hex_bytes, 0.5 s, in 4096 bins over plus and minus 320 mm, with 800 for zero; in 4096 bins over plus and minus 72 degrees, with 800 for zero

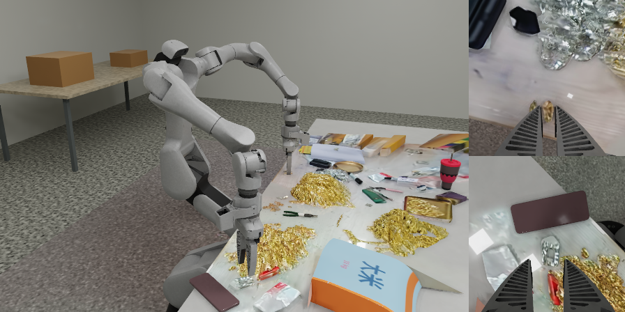R 36 776 1151, -1 100 0, -41 0 91, 60. L 273 834 2065, 0 100 0, -8 0 -100, 24. Base. Camera 849, 0 34 94, 100 0 0

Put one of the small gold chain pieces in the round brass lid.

8008008008008008007EE8088037F67FD806800CAE800800800
